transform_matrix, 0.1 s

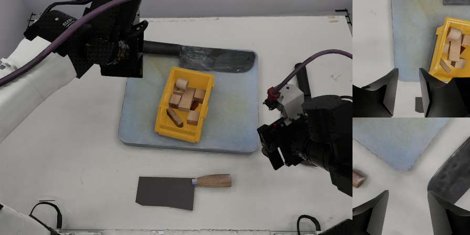R 221 -206 133, 57 30 -77, 53 -85 7, 61. L 370 134 223, 59 -4 -80, -7 -100 -1, 35. Camera 1 8 736, 43 3 -90, 1 -100 -3
right matrix: 0.630 0.527 0.571 0.221 0.440 -0.848 0.296 -0.206 0.640 0.065 -0.765 0.133; gripper: 0.061
left matrix: 0.802 -0.073 0.593 0.370 -0.063 -0.997 -0.037 0.134 0.594 -0.007 -0.804 0.223; gripper: 0.035

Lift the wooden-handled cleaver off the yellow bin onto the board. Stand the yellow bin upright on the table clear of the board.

right matrix: 0.577 0.628 0.522 0.215 0.561 -0.769 0.305 -0.184 0.593 0.117 -0.796 0.137
left matrix: 0.870 -0.121 0.478 0.361 -0.107 -0.993 -0.056 0.102 0.481 -0.002 -0.877 0.201
